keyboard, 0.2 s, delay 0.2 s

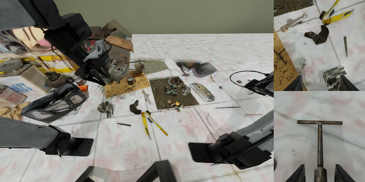R 845 434 378, 70 49 52, 59 0 -80, 35. L -139 224 246, 54 83 -13, -21 -1 -98, 44. Camera 464, -1 78 63, 100 2 0

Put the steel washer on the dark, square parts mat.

R> a5 r7 w10 k3 q1 j3 z8
